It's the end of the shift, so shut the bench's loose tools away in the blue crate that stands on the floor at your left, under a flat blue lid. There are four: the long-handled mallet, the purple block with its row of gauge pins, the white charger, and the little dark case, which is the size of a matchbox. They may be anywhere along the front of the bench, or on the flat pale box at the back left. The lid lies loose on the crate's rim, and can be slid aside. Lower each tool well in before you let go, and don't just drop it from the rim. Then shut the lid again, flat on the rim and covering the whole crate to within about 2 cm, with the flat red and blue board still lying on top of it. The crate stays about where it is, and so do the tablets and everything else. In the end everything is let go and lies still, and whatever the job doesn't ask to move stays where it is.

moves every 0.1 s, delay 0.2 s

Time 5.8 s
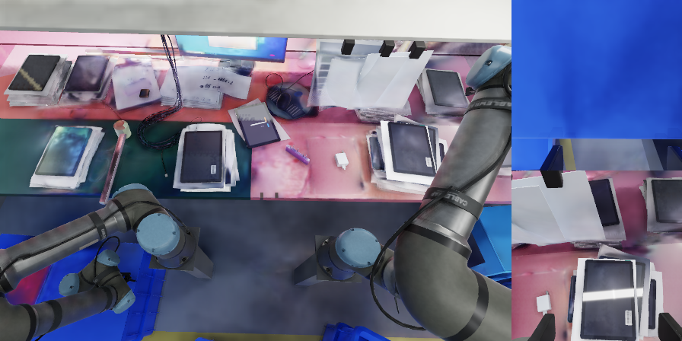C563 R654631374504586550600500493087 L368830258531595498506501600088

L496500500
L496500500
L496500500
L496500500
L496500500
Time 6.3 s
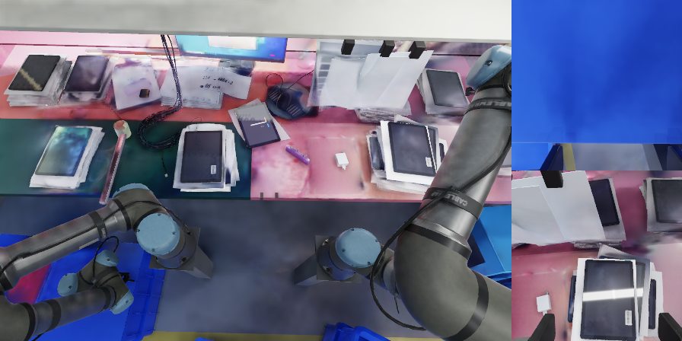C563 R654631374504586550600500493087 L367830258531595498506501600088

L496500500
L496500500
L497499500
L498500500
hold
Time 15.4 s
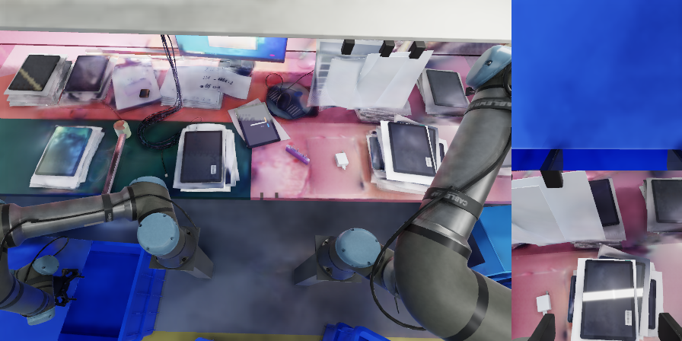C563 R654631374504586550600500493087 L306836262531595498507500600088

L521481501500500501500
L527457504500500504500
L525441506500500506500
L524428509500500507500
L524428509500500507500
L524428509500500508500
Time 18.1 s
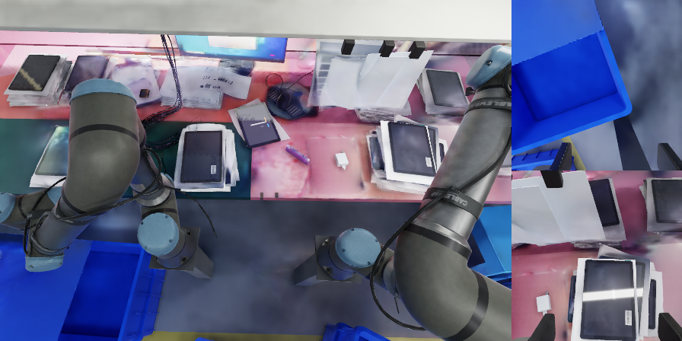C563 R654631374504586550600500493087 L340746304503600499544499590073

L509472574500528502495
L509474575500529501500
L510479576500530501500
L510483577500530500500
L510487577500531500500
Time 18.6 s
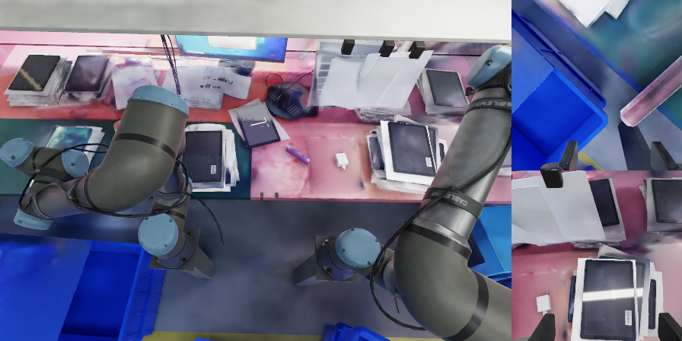C563 R654631374504586550600500493087 L345732338500600500578500563065

L510488577500532500500
L510490578500531500500
L511491579500530500500
L510497578500523500500
L511502578500517500500
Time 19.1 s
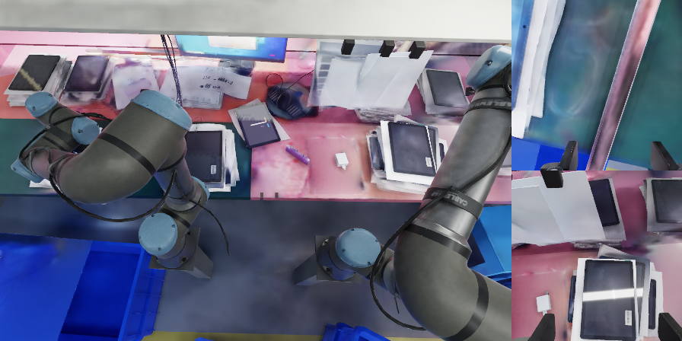C563 R654631374504586550600500493087 L351726370499600500597501523065

L508507563500508500500
L506507550500504500500
L503505525
L501502511
hold
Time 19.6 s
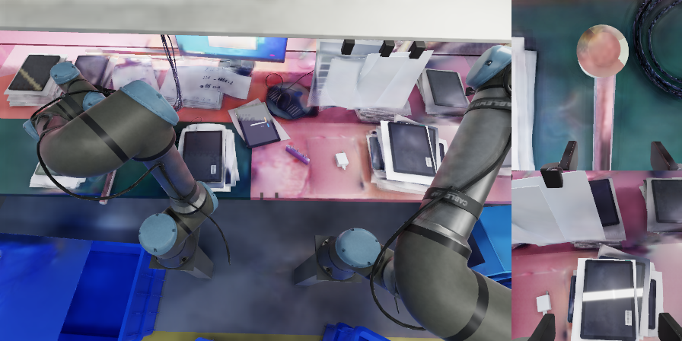C563 R654631374504586550600500493087 L356727402500600500600500498065

hold
L497511498
L495522496500502500500
L493538494
L493544494500503499500
L496547496
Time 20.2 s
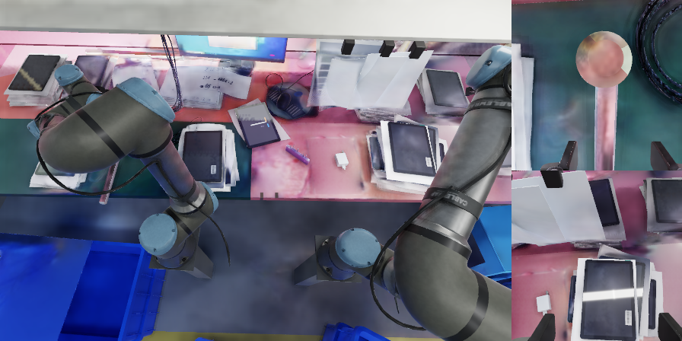C563 R654631374504586550600500493087 L355732403499600500600501497065

L499543498
L500534500
L500526500
L500514500499500500460
L501506499499500500460
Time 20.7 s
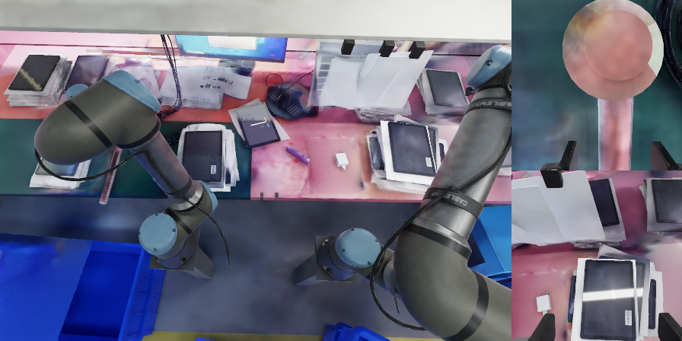C563 R654631374504586550600500493087 L353751402500600500600500495065

L500501500500500500460
L500500500500500500460
L500500500500500500468
L500500500500500500470
L500500500500500500470
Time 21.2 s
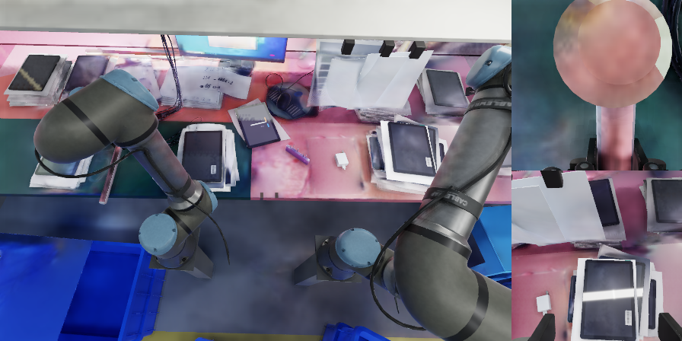C563 R654631374504586550600500493087 L354753402500600500600500495030

L500500500500500500470
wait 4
L500489500
L500478500
L499459501
L499450501
L499449501
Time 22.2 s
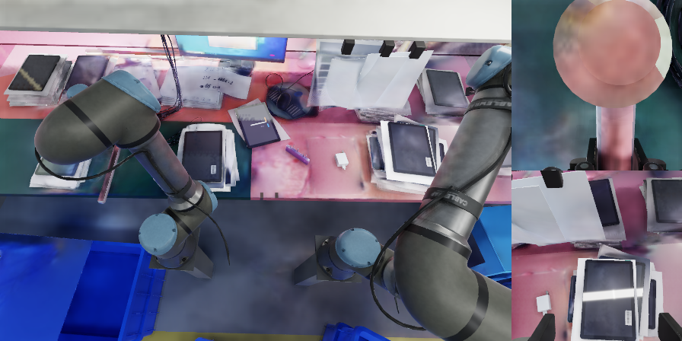C563 R654631374504586550600500493087 L354749402501600499600499495030

L499457501
L499475501
L499489501
hold
hold
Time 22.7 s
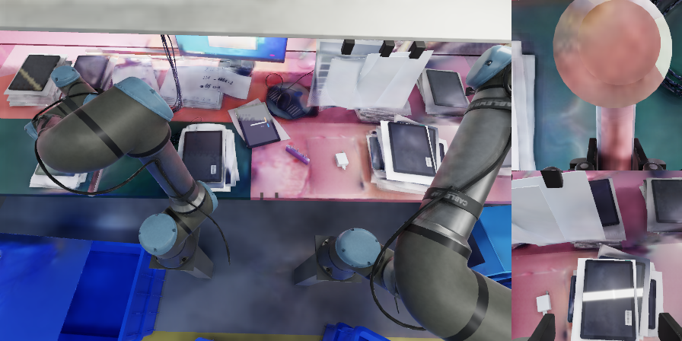C563 R654631374504586550600500493087 L354731402500600500600500495030

hold
L497490487
L495481472
L490474446500496500490
L488474431500492500490
L485485419500483501490
L486496417500477500490
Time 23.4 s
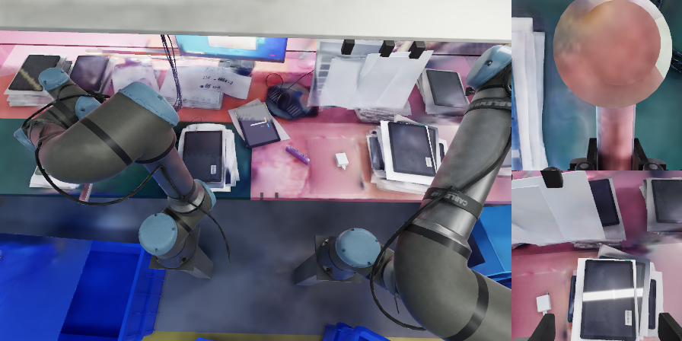C563 R654631374504586550600500493087 L351724390500600500600500498030

L485507416500471500490
L485509417501470500490
L485512418501470500490
L485513417501470500490
L486518419500474500490
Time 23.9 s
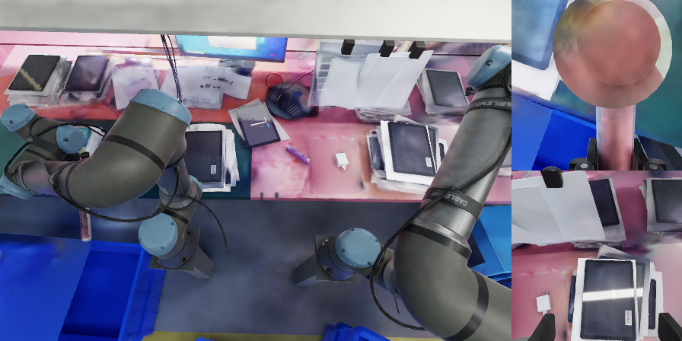C563 R654631374504586550600500493087 L342723352499600500593501537030

L487524420500476500490
L488536425500484499490
L490545428500489499490
L493558438500500499490
L495564445500506500490
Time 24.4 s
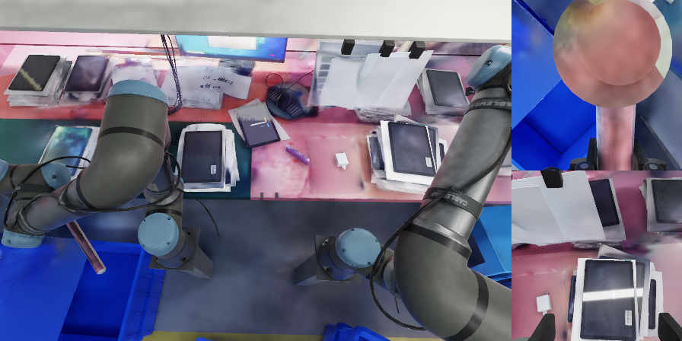C563 R654631374504586550600500493087 L335734315499600500574501568030

L498572454500513500490
L499575459500516500490
L500578463500518499490
L500578463500518499490
L501574465500518499490
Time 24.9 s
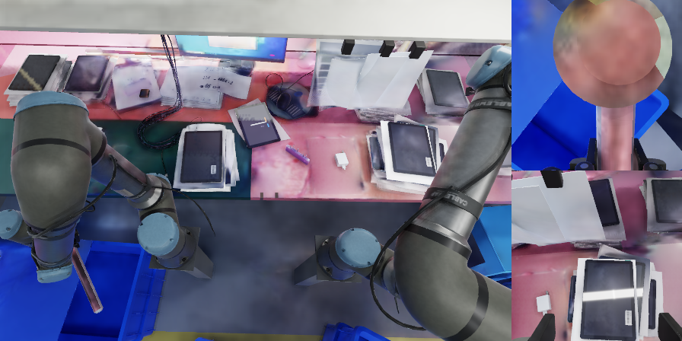C563 R654631374504586550600500493087 L331765292499600500583501556030

L501571466501517499490
L501552476501512499490
L500535484500508500490
L500514494500503500490
L501506497
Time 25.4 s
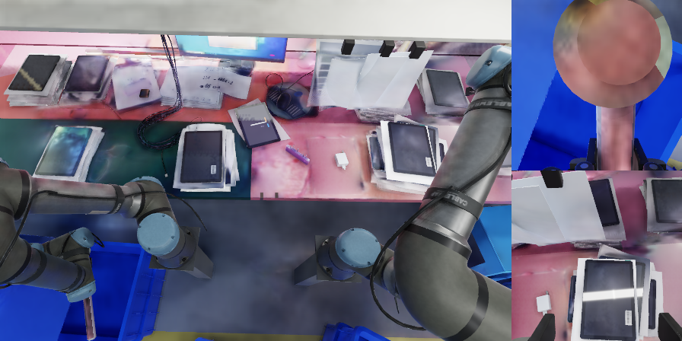C563 R654631374504586550600500493087 L330795278500600500594500534030

hold
hold
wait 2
L501507501
L500514500
L500535500
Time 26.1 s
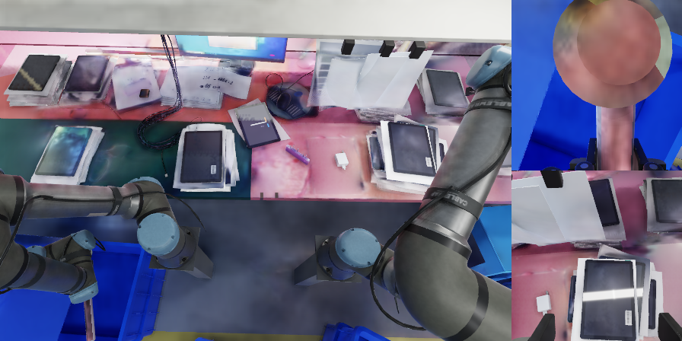C563 R654631374504586550600500493087 L330797276500600500595500532030

L500550500
L502565501
L501568500
L501570500
L501570500
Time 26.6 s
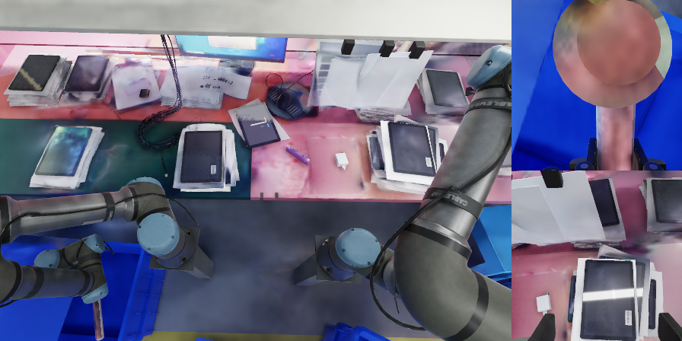C563 R654631374504586550600500493087 L331817276500600500595500532030

L502570500
L502570500
L502570500
L502570501
L502568501
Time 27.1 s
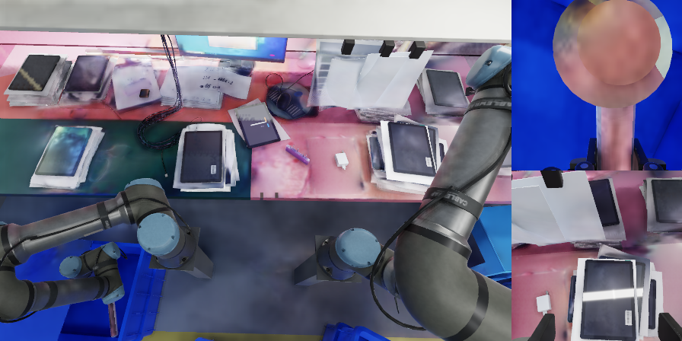C563 R654631374504586550600500493087 L331849276500600500595500532030

L502565501
L501551501
L501539501
L501528500
L502526501
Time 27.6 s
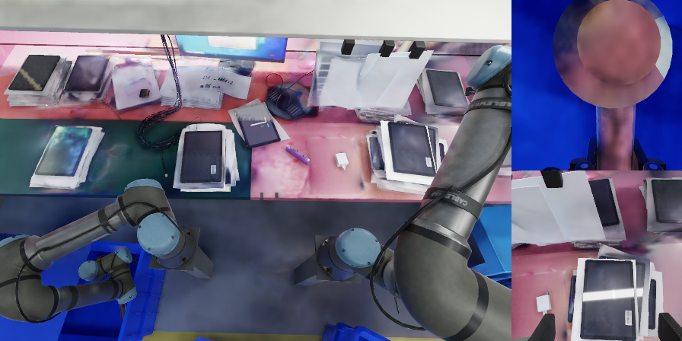C563 R654631374504586550600500493087 L331877276500600500595500532030

L502515501500501499520
L502507501500501499520
L501501501500500500520
L500500500500500500513
hold
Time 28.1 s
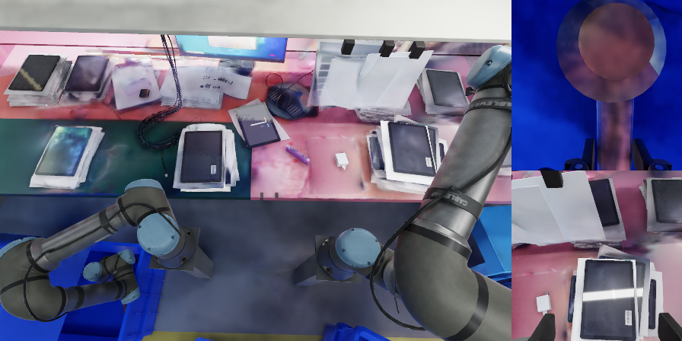C563 R654631374504586550600500493087 L331884276500600500595500531043

hold
hold
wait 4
L500489500
L500477500
L499459500
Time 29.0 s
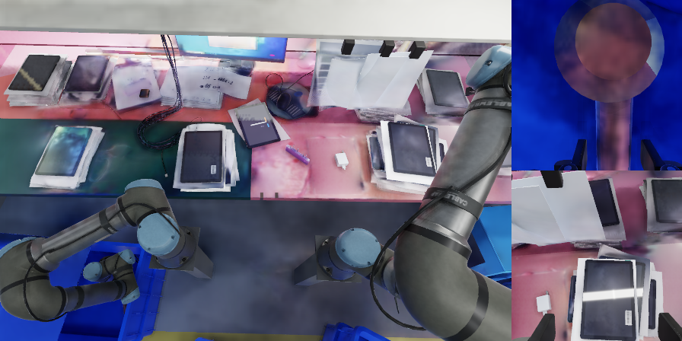C563 R654631374504586550600500493087 L331884276500600500595500531050

L499449500
L499435500
L499428500
L499423500
L500423500
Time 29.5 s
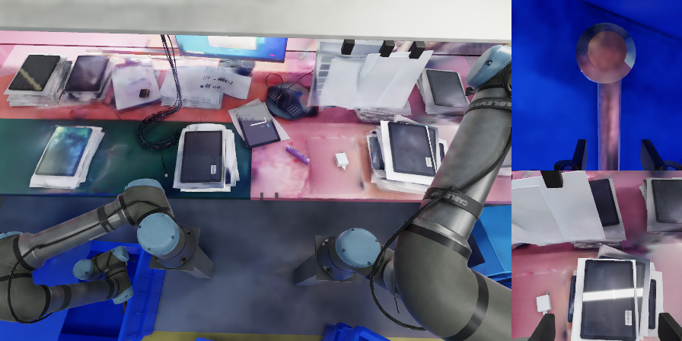C563 R654631374504586550600500493087 L331866276500600500595500532050

L500423500
L500423500
L500423500
L500423500
L500434500
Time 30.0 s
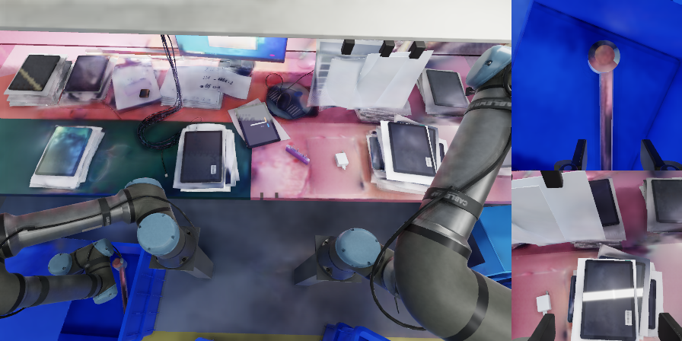C563 R654631374504586550600500493087 L331830276500600500595500532050

L500444499
L500466500
L500478500
L501493500
L501496500
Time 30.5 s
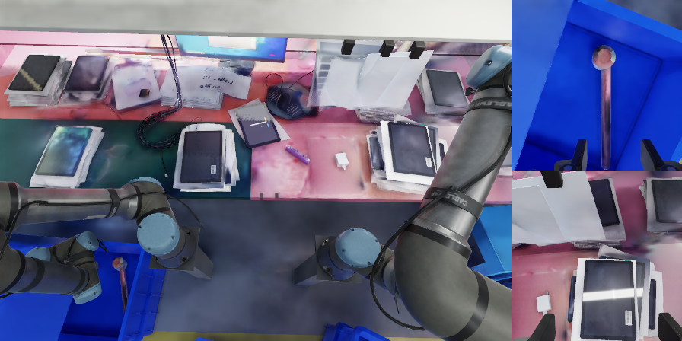C563 R654631374504586550600500493087 L331801276500600500595500531050

hold
hold
L502492506
L503484512
L505463527500498500500
L506448537
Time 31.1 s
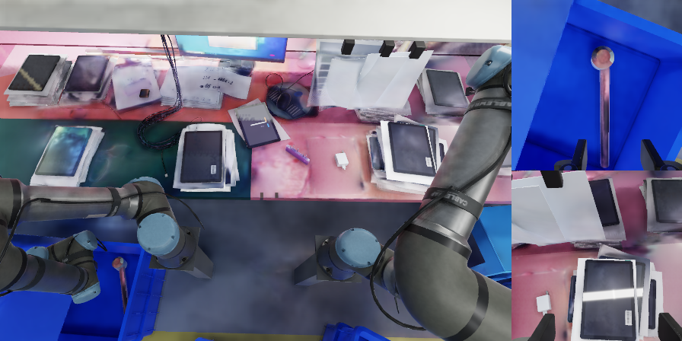C563 R654631374504586550600500493087 L332799277500600500595500532050

L507434545499497501500
L508432546499497501500
L509431548500497500506
L509431548500497500506
L508432548500497500508
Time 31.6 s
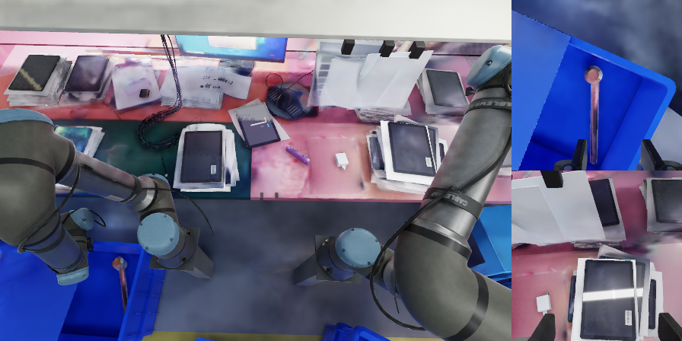C563 R654631374504586550600500493087 L336773295500600500593500535050

L508433549500497501500
L508435551500497500500
L509437554500497501500
L511444561500497500500
L513451566500496500500
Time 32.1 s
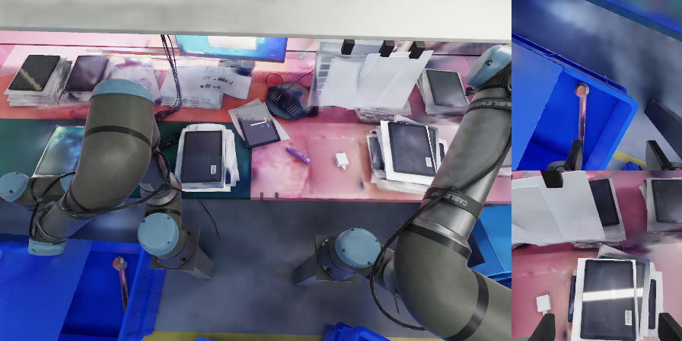C563 R654631374504586550600500493087 L341742317500600500592500540058

L524466570500496500500
L534477570500495501500
L547488567500496500500
L552492564500495500500
L558497560500496500500
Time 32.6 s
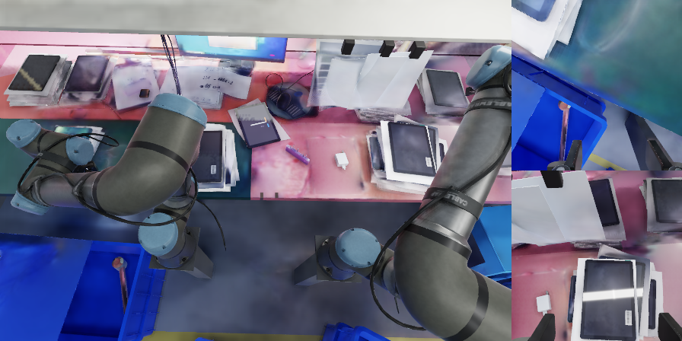C563 R654631374504586550600500493087 L352725348500600500589500546058

L561498559500495500500
L565500553500496500500
L568500549500495500500
L572501542500495500500
L575500537500495500500
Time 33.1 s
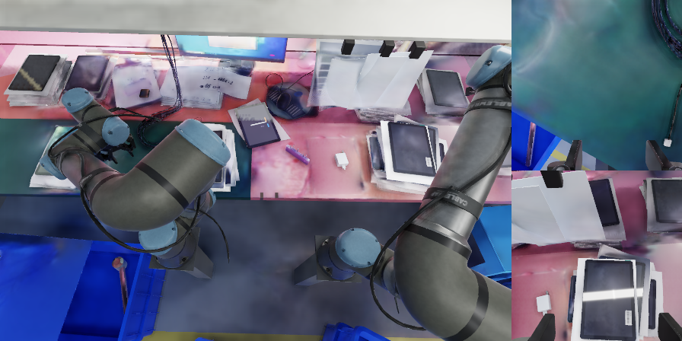C563 R654631374504586550600500493087 L381723373500600500585501552058

L579500529500495500500
L581500524500495500500
L582500516500495500500
L583500512500495499500
L583500510500495499500
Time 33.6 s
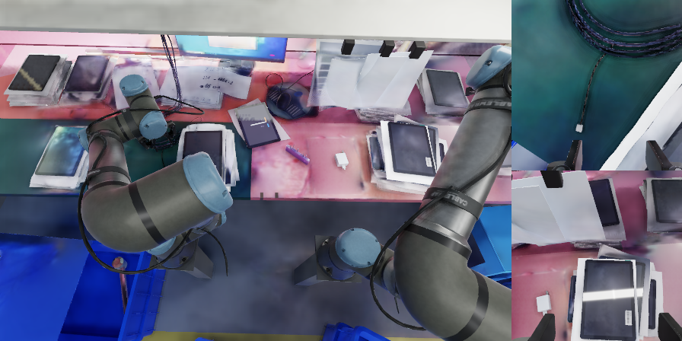C563 R654631374504586550600500493087 L417724387499600499580501559058

L584500511500495500500
L584500511500495500500
L584500511501495500500
L583500510501495500500
L584500510500495500500
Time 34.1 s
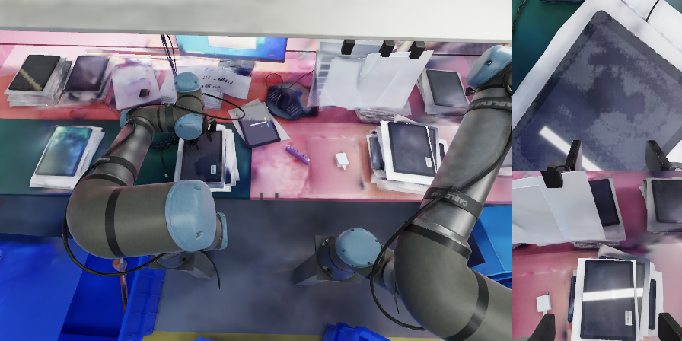C563 R654631374504586550600500493087 L455724390500600499575501566058

L584500510500495500500
L584501510500495500500
L584501510500495500500
L584501510500495500500
L584502510500495499500
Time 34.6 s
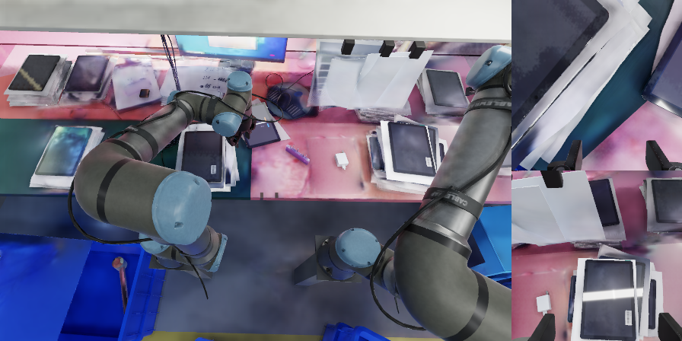C563 R654631374504586550600500493087 L494724393499600500570500572058

L584503509500496500500
L583509509499497500500
L582514508499498500500
L566518507
L552516505
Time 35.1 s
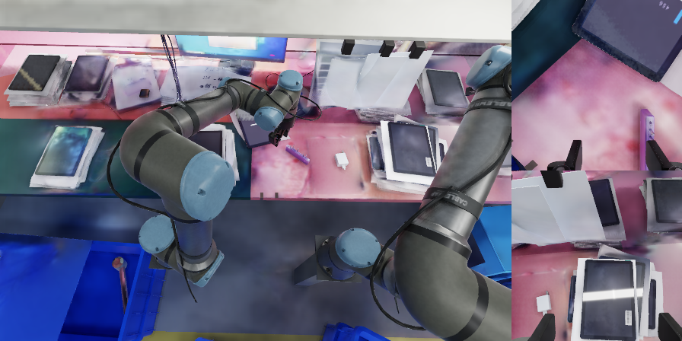C563 R654631374504586550600500493087 L532725397499600500565500576058

L527510503
L512504501
hold
hold
L503511499
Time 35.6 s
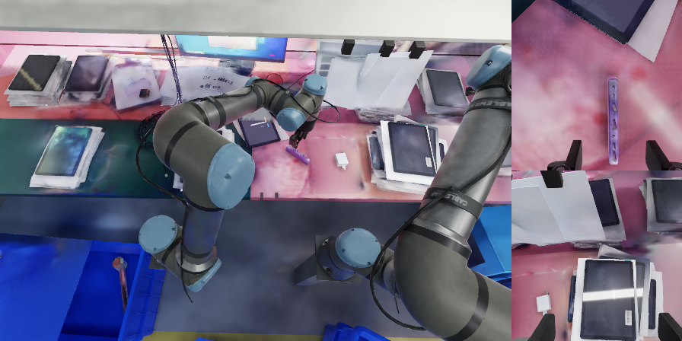C563 R654631374504586550600500493087 L549730398500600500564501577058

L505522499
L507537498500499500500
L506543498
L504545498
L501542499
L500533499
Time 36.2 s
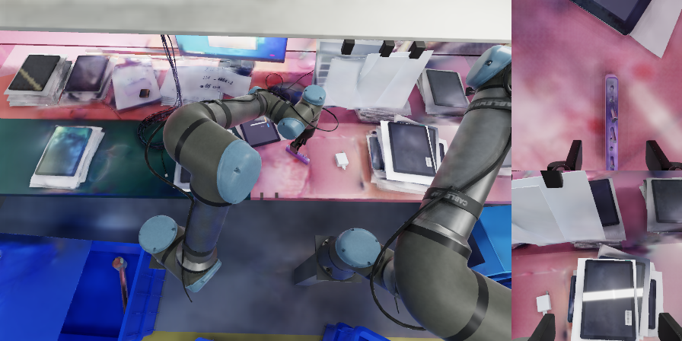C563 R654631374504586550600500493087 L551743398500600500563500577058

L500526499
L500513499500500500460
L500506499500500500460
L500501499500500500460
L501501500500500500460
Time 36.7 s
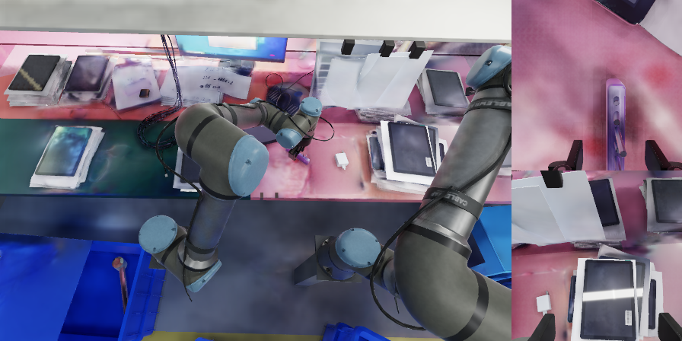C563 R654631374504586550600500493087 L551754398500600500563500577049

L501501500500500500476
L500501499500500500484
L500501499500500500486
L500501499500500500486
L500501499500500500486
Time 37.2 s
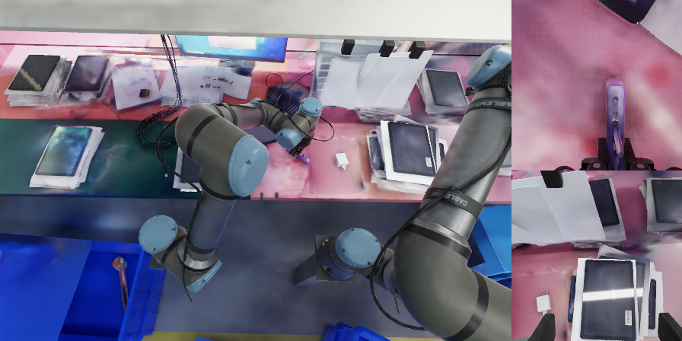C563 R654631374504586550600500493087 L551754398500600500563500577015

hold
hold
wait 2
L500489499
L500478499
L500459500
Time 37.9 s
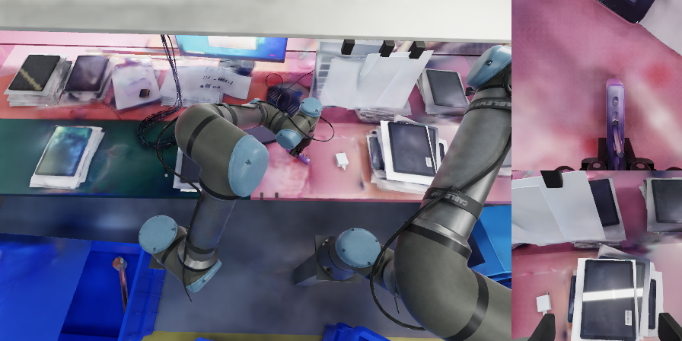C563 R654631374504586550600500493087 L551754397500600500563500577015

L500449501
L500449501
L501456502
L501475501
L501488501
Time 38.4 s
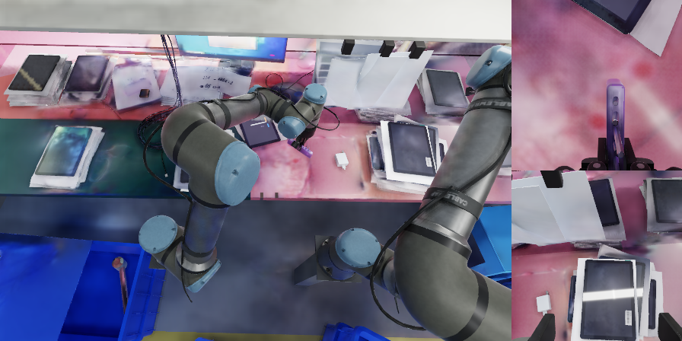C563 R654631374504586550600500493087 L551738397500600500563500577015

hold
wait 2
L485492499
L470486497
L444480494499501501490
L430480492499502501490
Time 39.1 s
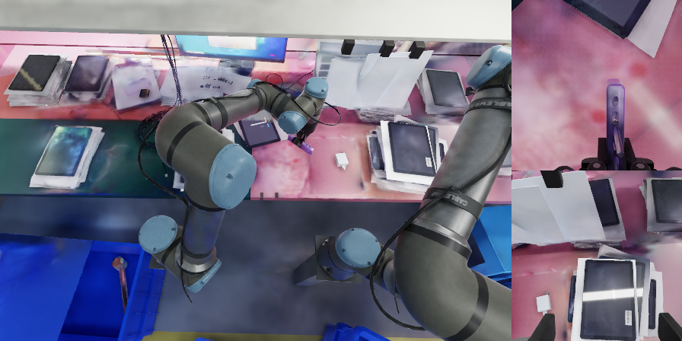C563 R654631374504586550600500493087 L548731397500600500564500577015

L419485492500505500490
L418492491500506500490
L418497492500508500490
L418498491500508500490
L418500491500508500490
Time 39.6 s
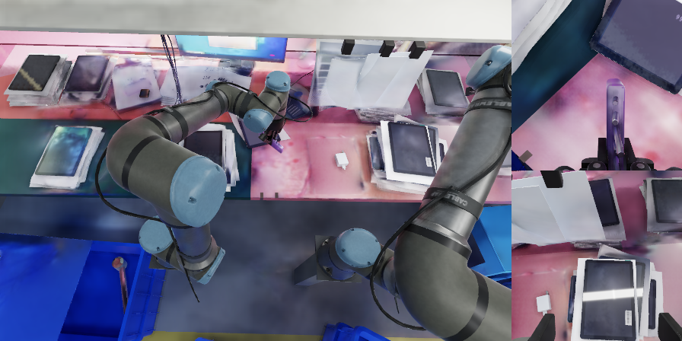C563 R654631374504586550600500493087 L515724394500600500568501573015

L418500491500508500490
L418500492500508500490
L418499491500508500490
L418500490500508500490
L418500490500508500490
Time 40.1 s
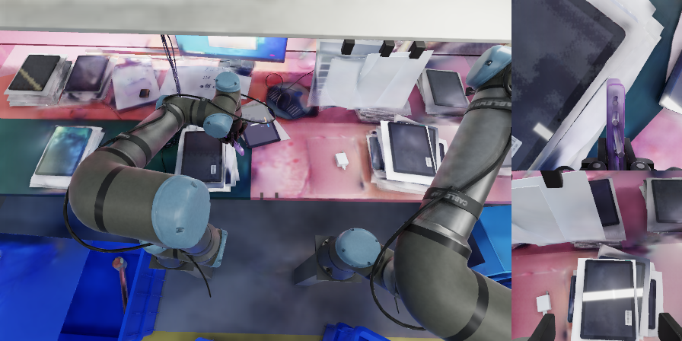C563 R654631374504586550600500493087 L478724392500600500577500563015

L418500490500508500490
L417500490500508500490
L417500490500508500490
L418501490500508500490
L419500488500508500490
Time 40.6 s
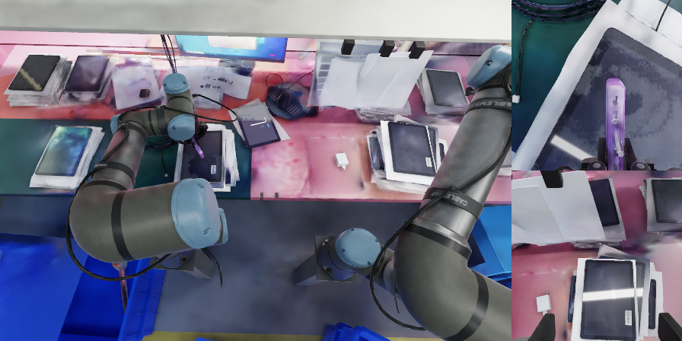C563 R654631374504586550600500493087 L443724389500600500584500554015

L419500485499508500490
L420500479500508500490
L422500475500508500490
L425500467500508500490
L427500462500508500490
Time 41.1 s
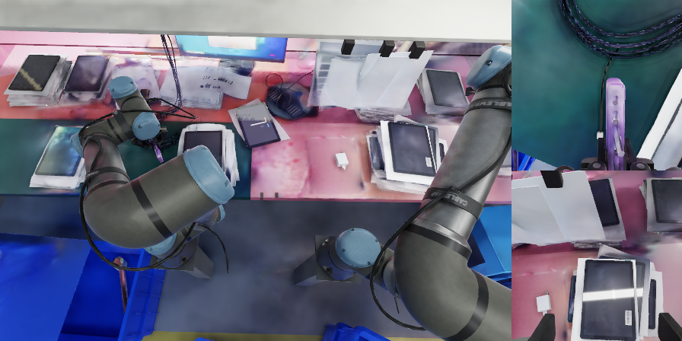C563 R654631374504586550600500493087 L402724383500600500591500541015

L430500454500508500490
L434500450500507500490
L439501445500507500490
L441503443500507500490
L446507438500508500490
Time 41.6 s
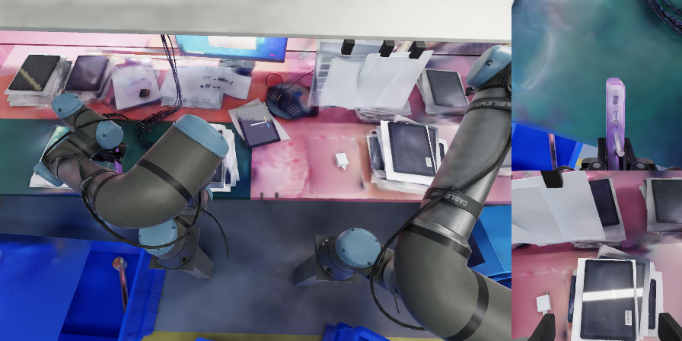C563 R654631374504586550600500493087 L369723365500600500596500529015

L450511436499508500490
L462519431499507500490
L471526428500507500490
L481537429500506500490
L483544433500506500490
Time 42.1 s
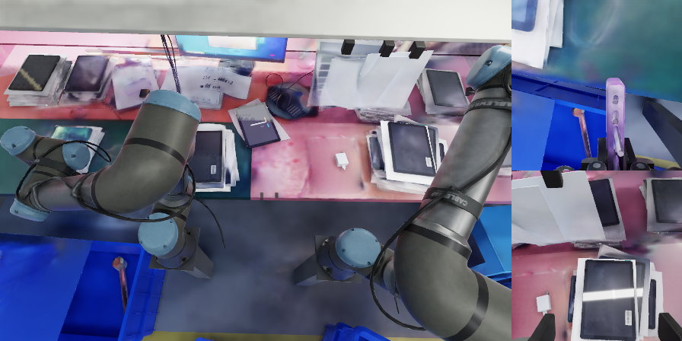C563 R654631374504586550600500493087 L346728336499600500598501517015

L486551437500505499490
L486554438500505499490
L487557442500505499490
L487558443500505500490
L487559443500504500490
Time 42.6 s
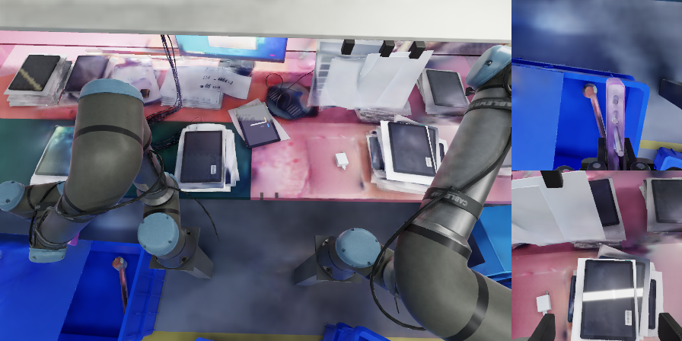C563 R654631374504586550600500493087 L337749306500600500600501508015

L487559443500504500490
L488560444500504499490
L487559443501504499490
L487559443501504500490
L487559443500504500490
